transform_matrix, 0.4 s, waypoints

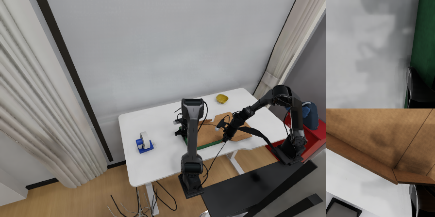R 210 -56 28, 9 5 -99, 54 -84 1, 0. L 304 202 24, -3 0 -100, 5 -100 -1, 8. Camera -323 530 961, 70 -20 -69, -28 -96 -1
right matrix: 0.835 0.543 0.091 0.210 0.541 -0.839 0.049 -0.056 0.103 0.008 -0.995 0.028; gripper: 0.000
left matrix: 0.998 0.054 -0.027 0.304 0.054 -0.999 0.004 0.202 -0.027 -0.005 -1.000 0.024; gripper: 0.008

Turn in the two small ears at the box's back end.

right matrix: 0.828 0.550 0.107 0.253 0.547 -0.835 0.060 -0.038 0.122 0.008 -0.992 0.037
left matrix: 0.998 0.054 -0.017 0.304 0.054 -0.999 0.000 0.202 -0.017 -0.001 -1.000 0.026; gripper: 0.018
